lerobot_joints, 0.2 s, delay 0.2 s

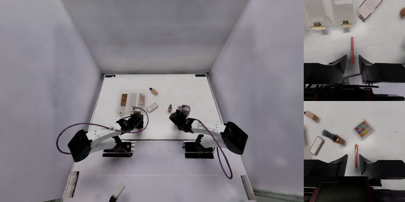R joints 54 67 25 -15 46 62, 225 -164 64, 81 -12 -58, -28 -94 -21, 41. L joints -51 58 24 -21 -20 -39, 175 142 55, 62 -22 -76, -15 -98 16, 40. Camera -196 25 966, 54 2 -84, 0 -100 -2
{"right_j1.pos": 53.6, "right_j2.pos": 67.2, "right_j3.pos": 25.4, "right_j4.pos": -15.3, "right_j5.pos": 45.6, "right_j6.pos": 62.2, "right_grip.pos": 49, "left_j1.pos": -51.1, "left_j2.pos": 57.7, "left_j3.pos": 24.3, "left_j4.pos": -21.4, "left_j5.pos": -19.7, "left_j6.pos": -39.4, "left_grip.pos": 49}

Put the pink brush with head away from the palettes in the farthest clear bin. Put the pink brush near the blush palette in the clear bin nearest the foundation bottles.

{"right_j1.pos": 53.6, "right_j2.pos": 67.2, "right_j3.pos": 25.4, "right_j4.pos": -15.3, "right_j5.pos": 45.6, "right_j6.pos": 62.2, "right_grip.pos": 48, "left_j1.pos": -50.8, "left_j2.pos": 57.8, "left_j3.pos": 24.5, "left_j4.pos": -20.6, "left_j5.pos": -19.0, "left_j6.pos": -38.8, "left_grip.pos": 49}
